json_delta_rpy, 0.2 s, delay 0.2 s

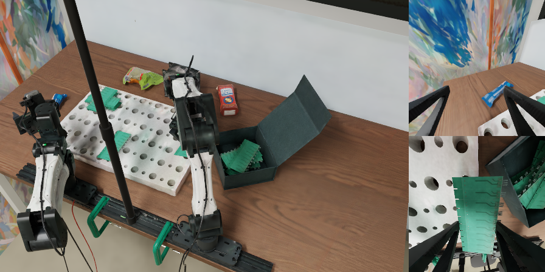R 281 -67 113, -1 -13 -99, 1 -99 13, 59. L 121 445 207, 36 93 -6, 93 -36 -6, 91. Camera -445 -429 1050, 61 26 -75, 40 -92 1

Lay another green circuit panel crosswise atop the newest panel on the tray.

{"right": {"position": {"x": -7.9, "y": 22.5, "z": -0.8}, "rotation": {"roll": 0.2, "pitch": 0.3, "yaw": 8.2}, "grip": 0.53}}
